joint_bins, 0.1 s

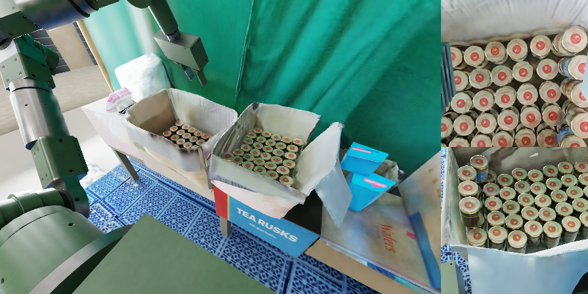R joints 45 40 -12 -99 145 56 -26, 478 -192 485, 23 80 -55, 96 -28 0, 86. L joints -57 48 20 -103 -107 85 -42, 600 371 424, 52 1 -85, -21 -97 -14, 58. Torso joints 566. Base. Head 29 40. Camera 131 30 583, 67 37 -65, 46 -89 -3

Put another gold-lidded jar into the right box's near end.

128 128 128 128 128 128 128 255 133 124 128 124 130 120 134 168 128 128 128 128 128 128
